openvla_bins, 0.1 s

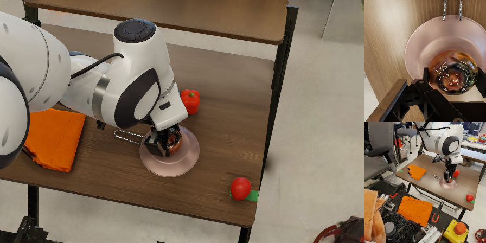R -28 43 1080, 14 56 82, 32 -81 50, 62. Camera 987, 0 -52 -85

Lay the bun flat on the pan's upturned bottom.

128 128 128 128 128 128 82
